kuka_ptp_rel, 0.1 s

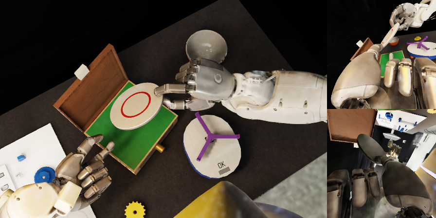R joints 73 -62 -10 100 -100 -58 17, 436 -82 259, 35 87 -35, -57 -10 -81, 5, tips -38 -86 190, -35 -101 193, -22 -78 99, -2 -81 93, 16 -87 81. L joints 122 -53 -54 112 71 -4 -23, 413 67 240, 36 -93 11, -34 -24 -91, 34, tips -45 74 191, -44 122 197, -20 79 100, 0 81 94, 18 85 83. Camera 222 31 955, 26 -15 -95, -50 -86 0

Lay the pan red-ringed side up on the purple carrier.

R: PTP_REL {A1 -0.43, A2 0.04, A3 0.84, A4 -0.22, A5 -1.76, A6 -0.22, A7 -0.21}
R: GRIP(0.0)
L: GRIP(35.1)
